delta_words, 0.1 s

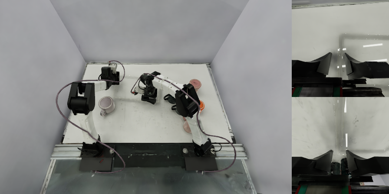R 50 812 461, -10 99 1, 11 0 99, 46. L -249 811 644, 9 60 79, 99 -1 -11, 46. Camera 858, 0 86 51, 100 0 0

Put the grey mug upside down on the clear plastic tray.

R up 10 tipleft 1 open 1 L right 1 up 11 away 5 tipaway 2 open 1
